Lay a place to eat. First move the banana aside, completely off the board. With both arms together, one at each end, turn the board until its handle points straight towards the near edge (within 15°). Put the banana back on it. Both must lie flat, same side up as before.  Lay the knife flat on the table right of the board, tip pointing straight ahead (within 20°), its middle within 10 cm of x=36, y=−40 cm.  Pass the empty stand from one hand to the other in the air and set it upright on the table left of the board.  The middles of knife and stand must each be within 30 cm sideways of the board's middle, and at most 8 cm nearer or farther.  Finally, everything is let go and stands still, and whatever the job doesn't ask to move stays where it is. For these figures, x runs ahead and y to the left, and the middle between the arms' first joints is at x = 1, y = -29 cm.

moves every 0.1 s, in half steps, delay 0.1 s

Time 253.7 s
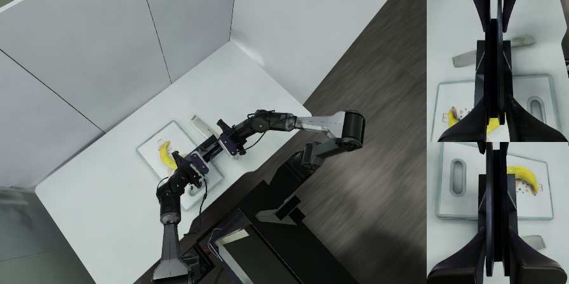C573 R508735316435575488442462572019 L492733298522578558558538427019

R500496498
R500496498
R500496498502498502532
R500496498502498502532
R500500502500502500522
R504508511500506498500 L502490500
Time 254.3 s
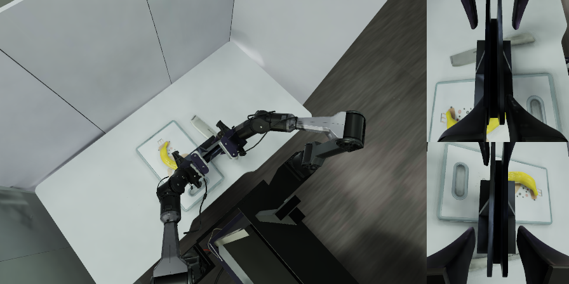C573 R507733314435574487440460570048 L492734298522579557557537427019

R504510511499506496500 L502488500
R504508507 L502488500
R504508507 L500490500
R516492509 L500490500
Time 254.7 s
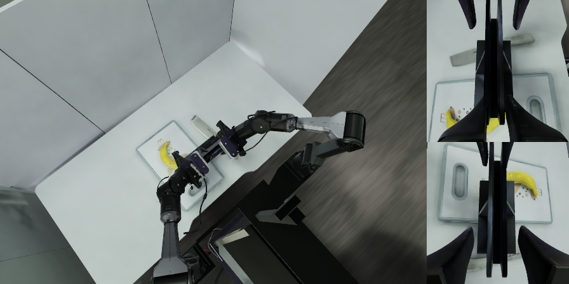C573 R508733315435575487441461571049 L492734298522579557557537427019

R529474511 L500494500
R543452512 L493496495500494500490
R551438510 L484500493498488498490
R551434510 L480502490498486498490
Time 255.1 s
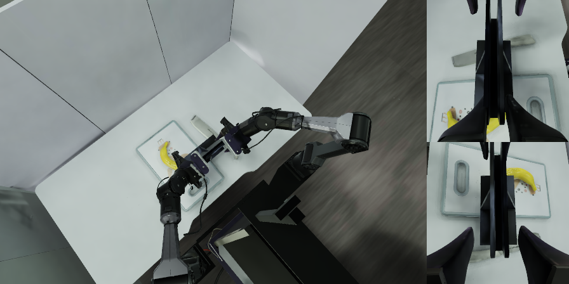C573 R512729316435575488442461571049 L492733298522578558559537428019

R547438509 L461510479495474497490
R544444508 L443514470495464495490
R529464504 L430514465495454495490
R515482501 L426514466495452495490
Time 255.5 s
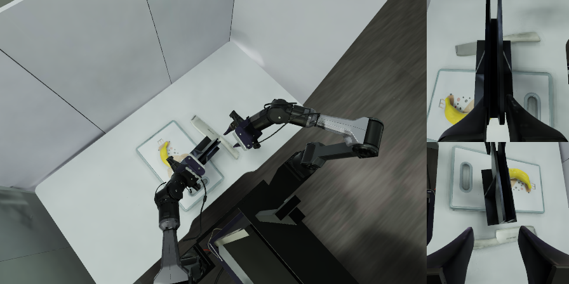C573 R519719318435575488442461571049 L487733295516579559570533437019

R504492501 L428514465497452495490
R502494502 L428514465497452495490
R502494502 L428514465499452494490
R502496500 L428512465499450494490
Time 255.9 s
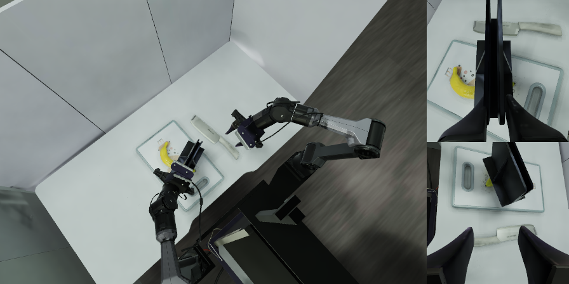C573 R520718318435575487441462571049 L477734291504580560586528457019

R500496500 L428512465501450494490
L430512465503450493490
L430512465503452493490
L430510465503452495490
